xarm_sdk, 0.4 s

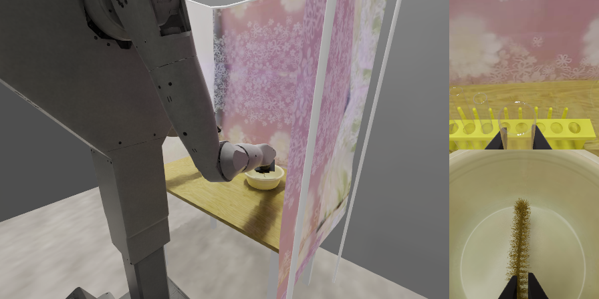R 668 -116 89, 58 37 -73, 55 -84 1, 8. L 676 230 254, 94 -11 -33, -13 -99 -2, 17. Base. Camera -283 -677 610, 70 63 -34, 67 -75 0
right.set_servo_cartesian([668.3, -116.3, 88.6, 179.2, -43.0, 33.6])
right.set_gripper_position(75)
left.set_servo_cartesian([675.7, 230.4, 254.5, -176.5, -70.6, -10.7])
left.set_gripper_position(163)
base.move(0.0, 0.0, 0.0)

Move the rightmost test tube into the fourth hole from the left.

right.set_servo_cartesian([667.5, -117.4, 86.1, 179.2, -42.8, 33.5])
right.set_gripper_position(0)
left.set_servo_cartesian([675.9, 231.5, 254.6, -178.1, -70.3, -9.2])
left.set_gripper_position(0)
